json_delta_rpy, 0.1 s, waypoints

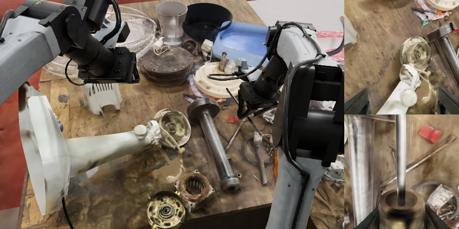R 410 -275 112, 3 27 -96, 32 -92 -25, 38. L 404 37 252, 43 -33 -84, -29 -93 21, 63. Camera -99 -53 681, 67 -3 -74, -4 -100 0

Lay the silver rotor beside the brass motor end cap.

{"right": {"position": {"x": 23.1, "y": 49.6, "z": 26.2}, "rotation": {"roll": 14.0, "pitch": 1.9, "yaw": -15.8}, "grip": 0.00}, "left": {"position": {"x": 20.9, "y": -34.8, "z": -29.8}, "rotation": {"roll": -5.3, "pitch": -0.5, "yaw": -5.1}, "grip": 0.55}}
